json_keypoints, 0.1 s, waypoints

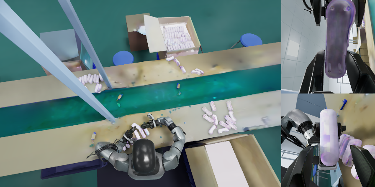R 229 15 121, -21 98 -8, 35 0 -94, 49. L 233 67 127, 71 -66 25, 36 3 -93, 26. Camera 76 15 1117, 40 0 -92, -4 -100 -2
{"right": {"points": [253.9, -101.7, 130.2, 217.1, 15.3, 153.2, 241.1, 15.4, 89.1]}, "left": {"points": [147.5, 145.9, 96.8, 240.9, 67.5, 105.5, 224.3, 66.2, 148.8]}}

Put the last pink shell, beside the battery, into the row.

{"right": {"points": [240.2, -89.3, 126.4, 204.2, 27.3, 148.4, 226.9, 28.4, 89.9]}, "left": {"points": [148.0, 146.6, 98.1, 239.1, 67.6, 111.5, 226.3, 66.5, 144.6]}}
